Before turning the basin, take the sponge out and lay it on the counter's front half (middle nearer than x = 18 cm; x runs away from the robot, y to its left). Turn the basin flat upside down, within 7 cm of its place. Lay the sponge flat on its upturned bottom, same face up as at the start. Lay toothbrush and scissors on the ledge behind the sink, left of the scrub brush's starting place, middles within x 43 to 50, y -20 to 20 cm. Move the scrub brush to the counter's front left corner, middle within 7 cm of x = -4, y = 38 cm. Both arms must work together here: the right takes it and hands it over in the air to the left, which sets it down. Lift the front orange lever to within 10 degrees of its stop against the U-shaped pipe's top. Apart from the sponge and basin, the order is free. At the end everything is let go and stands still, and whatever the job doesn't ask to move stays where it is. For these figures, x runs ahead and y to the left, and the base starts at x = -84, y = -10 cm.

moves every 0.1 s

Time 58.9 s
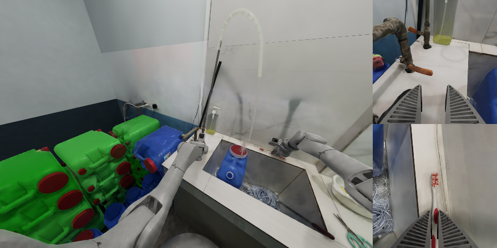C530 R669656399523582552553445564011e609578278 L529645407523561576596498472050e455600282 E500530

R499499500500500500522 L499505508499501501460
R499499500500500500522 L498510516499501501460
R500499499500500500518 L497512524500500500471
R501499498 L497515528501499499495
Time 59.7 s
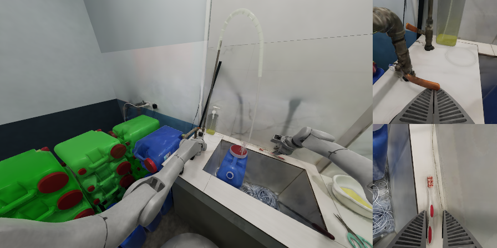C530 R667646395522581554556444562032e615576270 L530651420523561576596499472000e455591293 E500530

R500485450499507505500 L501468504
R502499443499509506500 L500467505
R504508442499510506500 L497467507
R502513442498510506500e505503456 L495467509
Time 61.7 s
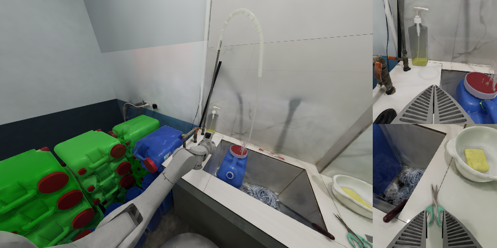C530 R673646277513587548598496482032e597583190 L545625391543542580589497454000e441602278 E500530

R499521490501503504500e493501495 L523504445509509496500
R498516502e498501499 L518502454507507496500e484512467
R499508502 L512501469505505497500e490508476
R499502501 L509502478503504498500
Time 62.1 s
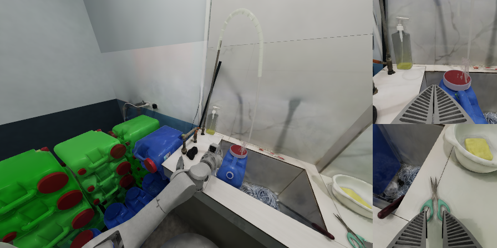C530 R673651275512587549598498480032e596584189 L552626375552532579584498445000e434607267 E500530

L503500490
L501500496
hold
hold
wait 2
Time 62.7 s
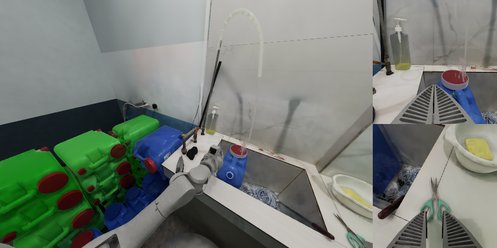C530 R673651276512587549598498480032e596584189 L553626374553531579583498445000e433607266 E500530

hold
hold
hold
R500500500500500500540
R500500501500500500540
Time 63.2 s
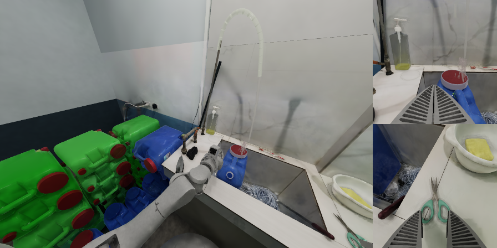C530 R673651276511587549598498480060e596584190 L553626374553531579583498444000e433607266 E500530

R501501501500500500540
R501502501500500500524
R502508506500500500512
R503514510
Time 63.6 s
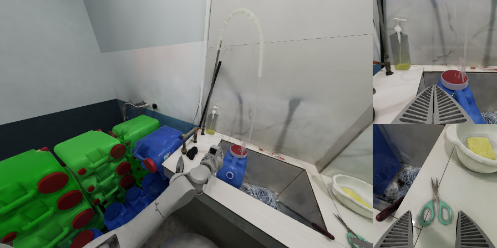C530 R673654278511587549598499480091e596585191 L553626374553531579583498444000e433607266 E500530

R504514511
R505513509
R505509505
R504505502
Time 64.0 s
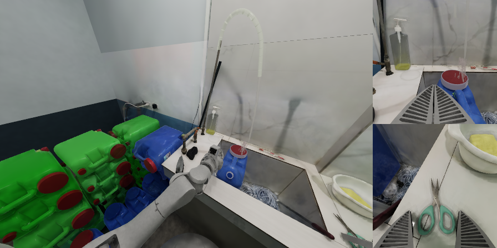C530 R673658281511586549598499480091e597587194 L553626374553531579583498444000e433607266 E500530

R503502500
R502500499
R503500499
R503500499
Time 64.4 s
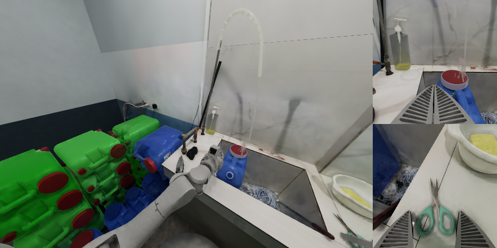C530 R674659281511586549598499480091e597587194 L553626374553531579583498444000e433607266 E500530

hold
hold
hold
hold
R500500499500500500460
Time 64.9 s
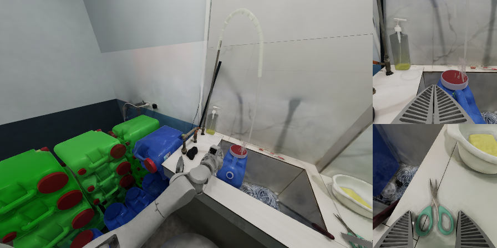C530 R674659281511586549598498480091e597587194 L553626374553531579583498444000e433607266 E500530

R500501499500500500460
R500501500500500500470
R499501500500500500485
R499493500500500500486
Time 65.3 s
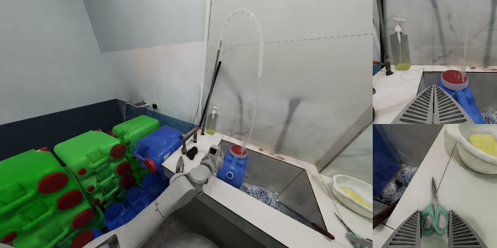C530 R674659281511586549598498480056e597587194 L553626374553531579583498444000e433607266 E500530

R499486500500500500486
R500477499
R498473499
R497479500
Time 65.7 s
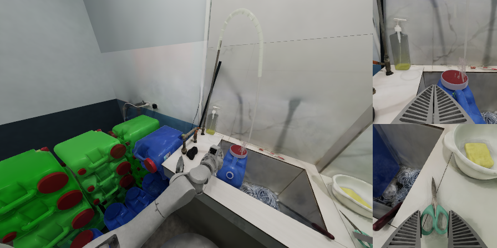C530 R675651281512586549598497480056e599585193 L553626374553531579583498444000e433607266 E500530

R497486500
R497492500
R497496501
R497498501
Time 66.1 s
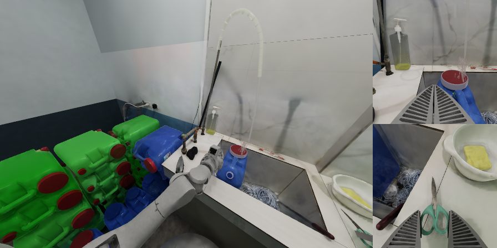C530 R675648281512587549598497480056e600584193 L553626374553531579583498444000e433607266 E500530

R498498501
R497498501
R497498500
R499498500
hold
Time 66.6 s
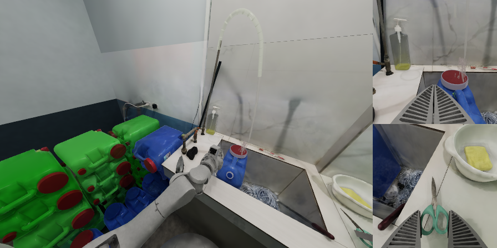C530 R674648281512586549598498480056e600584193 L553626374553531579583498444000e433607266 E500530

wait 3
R497500510501498499490
R495499521501497498490
R490498543501493496490
R487497557501490495490
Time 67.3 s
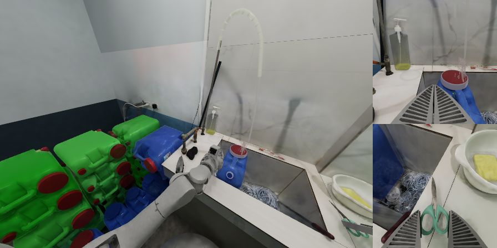C530 R670648292510586550599496487056e602585198 L553626374553531579583498444000e433607266 E500530

R487494566502488493490
R487493570502488493490
R486492573502488493490
R489492572502488492490
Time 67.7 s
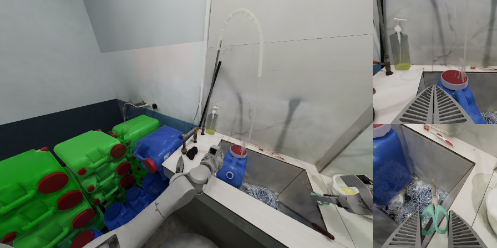C530 R664647316508585553599489502056e608587209 L553626374553531579583498444000e433607266 E500530

R490492572502488492490
R489490573503488492490
R490489574503489492490
R490488574503489492490
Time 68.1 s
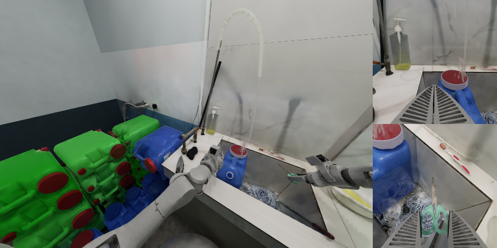C530 R657648343506583555596481519056e614586226 L553626374553531579583498444000e433607266 E500530

R491486575503488492490
R490485576504488493490
R491483577504489493490
R490481577505489493490
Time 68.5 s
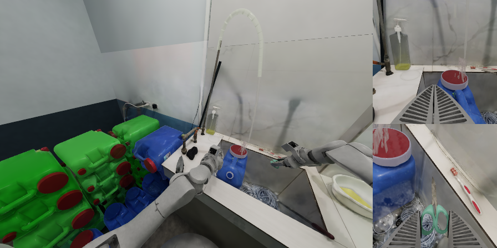C530 R650649370503583556590473535056e617583246 L553626374553531579583498444000e433607266 E500530

R492477579506489493490
R492479579505489493490
R491483578505490494490
R489488577505491495490
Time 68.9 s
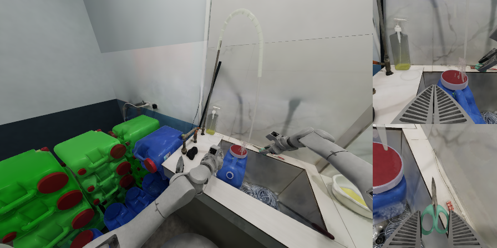C530 R645648401502581558579463549056e611580272 L553626374553531579583498444000e433607266 E500530

R490503559504494498490
R491511544504498500490
R495515524
R496512514
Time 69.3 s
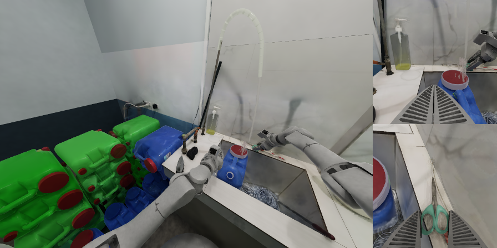C530 R642653414500580561577462550056e602578287 L553626374553531579583498444000e433607266 E500530

R500508507
R500504504
R500501502
hold
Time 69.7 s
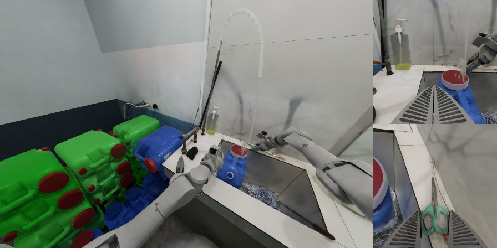C530 R642656415500579561578462550056e600578289 L553626374553531579583498444000e433607266 E500530

R501499502
R501499502
hold
hold
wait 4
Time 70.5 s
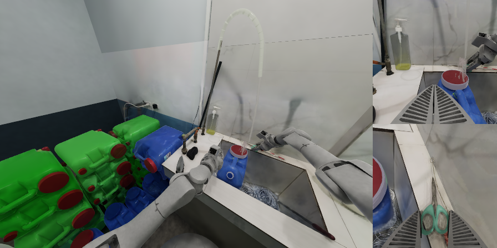C530 R642656416500579561577461550056e599578290 L553626374553531579583498444000e433607266 E500530

R500500500500500500520
R500499499500500500520
R500498499500500500515
R500498498
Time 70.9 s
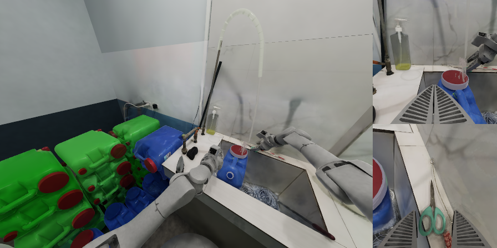C530 R642655416500579561576460551073e600578289 L553626374553531579583498444000e433607266 E500530

R501491493
R501482489
R505472476499502502500
R511465465499504503500
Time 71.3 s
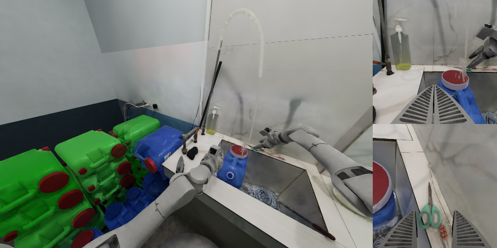C530 R643644411501578562578461549074e606579281 L553626374553531579583498444000e433607266 E500530

R525473451499509503500
R534485442498512505500
R539495435497514506500
R540496435497514506500
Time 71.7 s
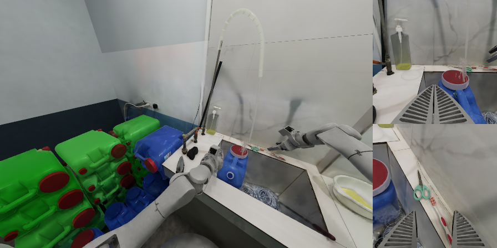C530 R658633390505578563588467533074e617578263 L553626374553531579583498444000e433607266 E500530

R538501434497514506500
R538501434497515506500
R537505434497515507500
R535505435497514508500
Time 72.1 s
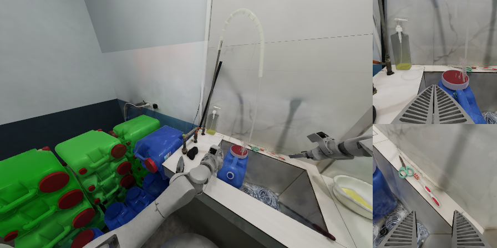C530 R676629366513579560596475513074e620578248 L553626374553531579583498444000e433607266 E500530

R534507435498514508500
R535506437498515508500
R536509436498515508500
R539508437498515507500
